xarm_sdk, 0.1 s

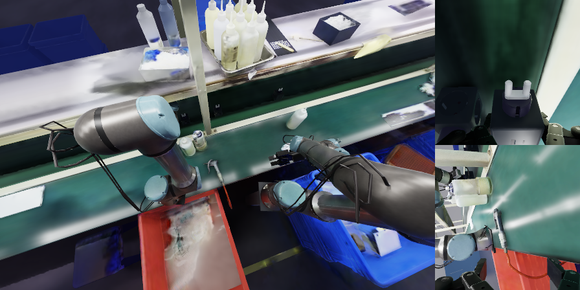R 180 -274 105, -18 90 -39, -9 -41 -91, 80. L 352 477 59, -25 64 -73, -94 -35 1, 58. Camera -67 4 873, 41 4 -91, 4 -100 -2
right.set_servo_cartesian([180.4, -273.8, 105.4, -113.4, 8.9, 7.6])
right.set_gripper_position(776)
left.set_servo_cartesian([351.6, 477.1, 59.2, 179.6, 43.1, -69.6])
left.set_gripper_position(568)

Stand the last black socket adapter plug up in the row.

right.set_servo_cartesian([180.5, -273.8, 105.4, -113.3, 8.9, 7.6])
right.set_gripper_position(778)
left.set_servo_cartesian([341.3, 477.4, 75.8, 179.8, 52.5, -65.8])
left.set_gripper_position(181)
